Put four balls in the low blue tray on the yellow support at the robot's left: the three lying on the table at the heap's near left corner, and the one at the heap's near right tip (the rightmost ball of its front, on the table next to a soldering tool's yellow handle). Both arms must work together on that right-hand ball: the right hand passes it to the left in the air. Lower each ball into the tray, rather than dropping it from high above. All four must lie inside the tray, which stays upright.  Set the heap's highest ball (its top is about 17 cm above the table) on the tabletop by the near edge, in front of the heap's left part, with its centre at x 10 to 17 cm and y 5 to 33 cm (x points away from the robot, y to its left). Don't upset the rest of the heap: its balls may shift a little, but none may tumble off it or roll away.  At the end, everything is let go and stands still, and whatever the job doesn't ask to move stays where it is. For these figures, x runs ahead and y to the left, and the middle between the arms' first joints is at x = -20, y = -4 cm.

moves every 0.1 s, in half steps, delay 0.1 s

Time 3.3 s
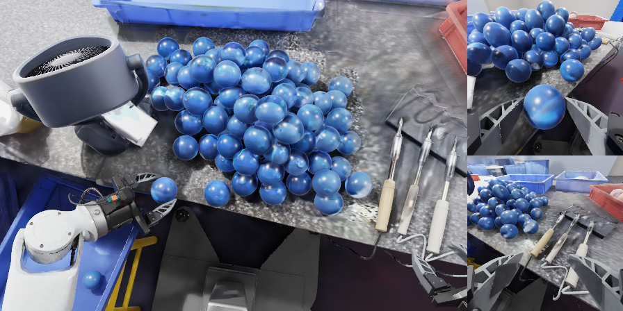C574 R600664247480558579597504522079e556640146 L456680281570555546556499417063e413642172

L417440444509498493490
L417440444509498491490
L415442444507498493490
L413444447505498493490e478442461
L413442447507498493490e470434462
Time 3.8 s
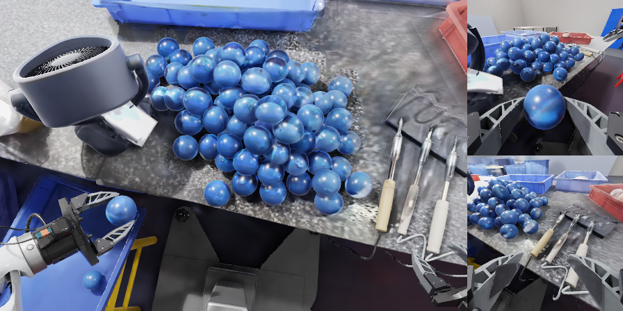C574 R600664247480558579597504522079e556640146 L437663268575544550556500417063e414632160

L414448440505500493490
L416448442505498493490
L417444448505498493490e478442477
L449468469e477452485
L482498487
